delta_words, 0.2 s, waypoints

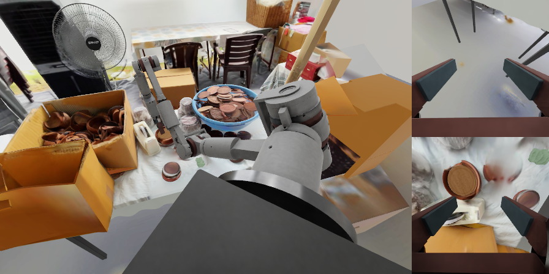R -225 585 660, 8 99 7, 51 1 -86, 76. L -713 809 -109, -65 66 37, 48 -2 88, 78. Base. Head -60 44. Camera 727, 0 70 72, 100 0 0

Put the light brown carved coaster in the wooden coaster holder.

done
